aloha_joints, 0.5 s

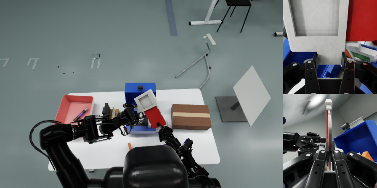R joints -18 -17 60 114 -124 -19 16, 328 -102 262, 80 54 25, 58 -59 -56, 6. L joints -108 34 23 -109 84 -17 21, 428 22 256, 60 -51 -62, -80 -45 -41, 45. Camera 32 2 1157, 49 -1 -87, -3 -100 -1
[-1.892, 0.596, 0.400, -1.906, 1.459, -0.293, 0.362, 0.51, -0.316, -0.297, 1.055, 1.992, -2.168, -0.325, 0.274, 0.07]

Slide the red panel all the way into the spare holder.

[-1.892, 0.596, 0.400, -1.906, 1.459, -0.293, 0.362, 0.00, -0.256, -0.271, 1.050, 1.989, -2.172, -0.283, 0.231, 0.00]
